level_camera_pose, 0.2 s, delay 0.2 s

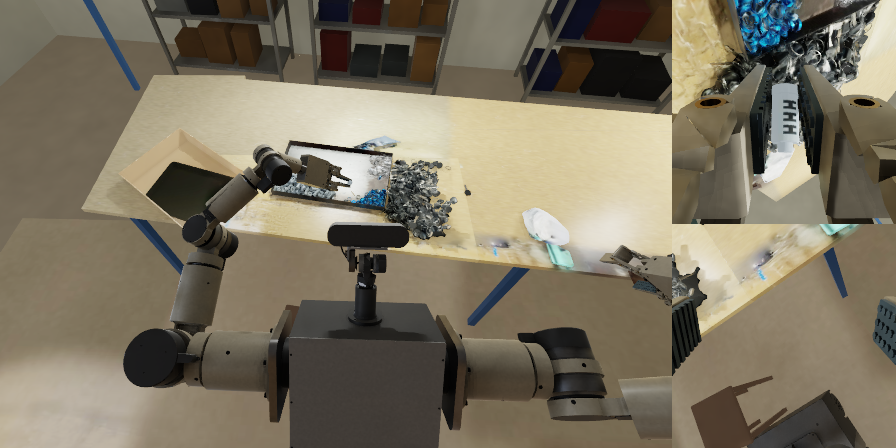R 569 667 320, 2 83 55, 75 35 -56, 76. L 15 869 737, 69 67 27, 18 -52 83, 12. Camera 1035, -2 83 55, 100 2 0
R642667330502583555575535444076 L504717434569567527518448583012

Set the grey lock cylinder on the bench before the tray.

L503717434570567526517450585007
